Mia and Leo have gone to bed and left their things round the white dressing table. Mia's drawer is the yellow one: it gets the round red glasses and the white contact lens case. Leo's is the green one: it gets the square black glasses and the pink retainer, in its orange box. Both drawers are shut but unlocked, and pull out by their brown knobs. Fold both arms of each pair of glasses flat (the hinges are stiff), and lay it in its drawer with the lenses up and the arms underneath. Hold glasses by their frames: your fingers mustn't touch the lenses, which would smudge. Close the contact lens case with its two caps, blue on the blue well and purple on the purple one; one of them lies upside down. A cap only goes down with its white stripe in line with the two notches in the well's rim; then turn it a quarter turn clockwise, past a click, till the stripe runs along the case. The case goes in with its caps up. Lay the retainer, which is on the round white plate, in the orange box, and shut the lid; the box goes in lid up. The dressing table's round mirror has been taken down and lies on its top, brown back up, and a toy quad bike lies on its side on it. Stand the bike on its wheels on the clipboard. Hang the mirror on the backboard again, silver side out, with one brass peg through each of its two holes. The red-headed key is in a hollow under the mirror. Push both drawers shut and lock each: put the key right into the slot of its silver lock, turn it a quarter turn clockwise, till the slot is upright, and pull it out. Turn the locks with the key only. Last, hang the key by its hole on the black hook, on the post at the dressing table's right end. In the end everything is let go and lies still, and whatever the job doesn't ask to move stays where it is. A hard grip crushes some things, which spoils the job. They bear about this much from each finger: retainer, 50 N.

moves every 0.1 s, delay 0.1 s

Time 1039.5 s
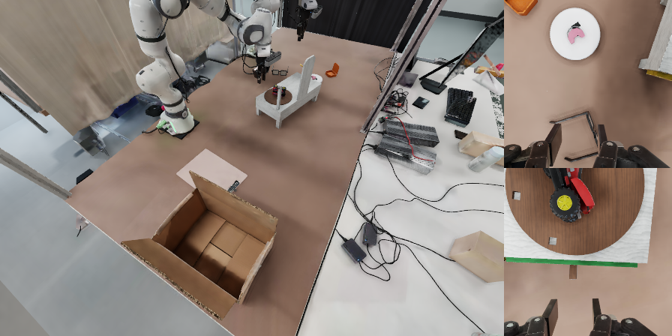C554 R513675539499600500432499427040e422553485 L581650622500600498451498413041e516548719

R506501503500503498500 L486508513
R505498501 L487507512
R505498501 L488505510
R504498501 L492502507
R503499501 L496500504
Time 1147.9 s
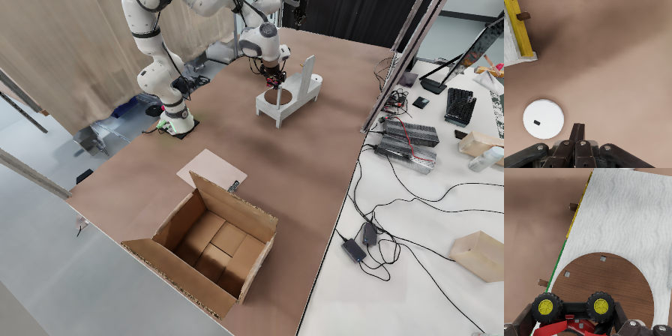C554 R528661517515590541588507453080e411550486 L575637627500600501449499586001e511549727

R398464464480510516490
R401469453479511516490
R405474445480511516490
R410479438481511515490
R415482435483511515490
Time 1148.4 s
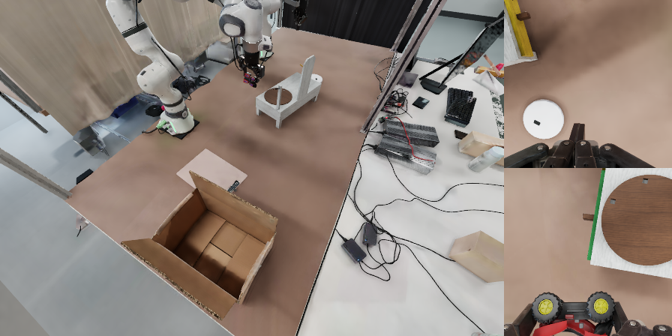C554 R495652505495598517580514442080e385548499 L575637627500600501449499586001e511549727

R419485433484511515490
R423487433484510514490
R426490433485510514490
R428492433486509514490
R430495432486509514490
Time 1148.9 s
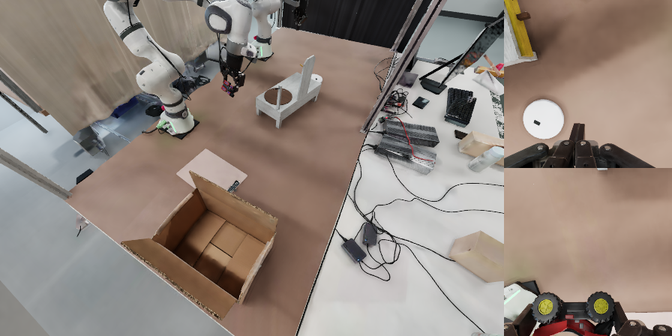C554 R469649478475597496569515430080e374552506 L575637627500600501449499586001e511549727

R432498432486509514490
R435503432486509514490
R438507432486510514490
R443516432487510515490
R449524432487510515490
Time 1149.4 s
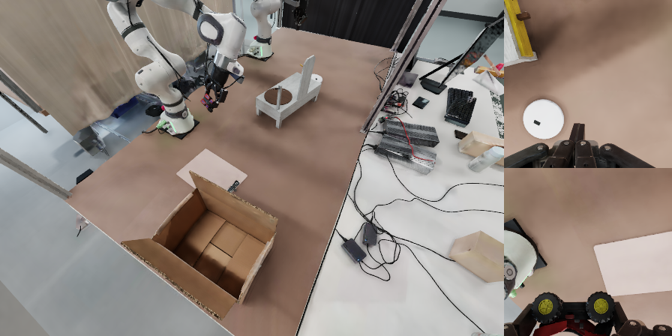C554 R449650453457588481560513421080e373553509 L575637627500600501449499586001e511549727

R462537433488509514490
R472548434488509514490
R485559440490509513490
R495568445491509512490
R506574450492508511490
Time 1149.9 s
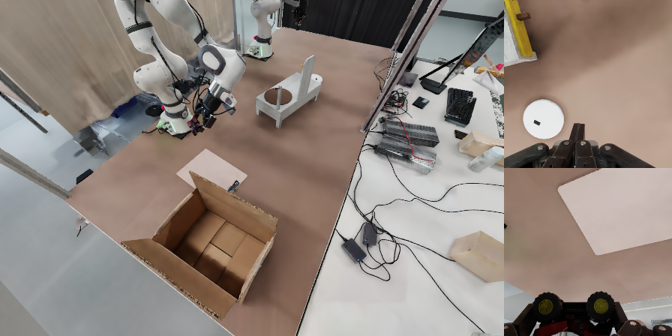C554 R433664423437572469549505413080e392549497 L575637627500600501449499586001e511549727

R514576452493508511490
R519577453494509510490
R521578453493509510490
R515570460494509509490
R509562467495508509490
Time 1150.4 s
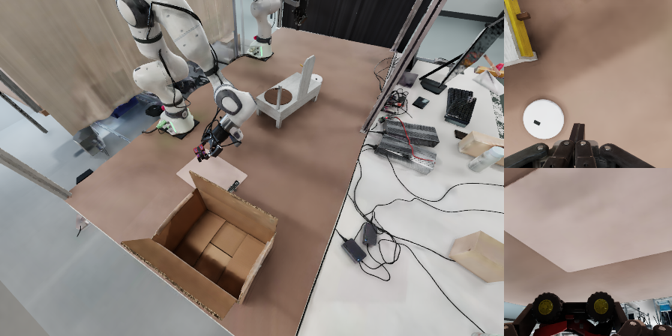C554 R437692405429561465544501410080e417555460 L575637627500600501449499586001e511549727

R503548478496507507490
R500535486497505506490
R499515492497503505490
R498499494497502505490
R497489494497501505490
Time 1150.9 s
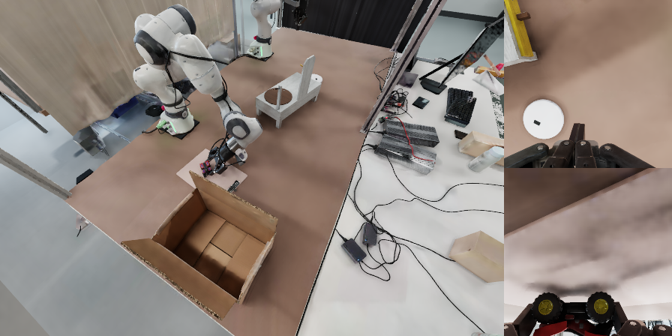C554 R439713400425558469539502408080e429571439 L575637627500600501449499586001e511549727

R496487495497501503490
R494491495497501504490
R492494495497501504490
R494498496498501503490
R495501497498501503490
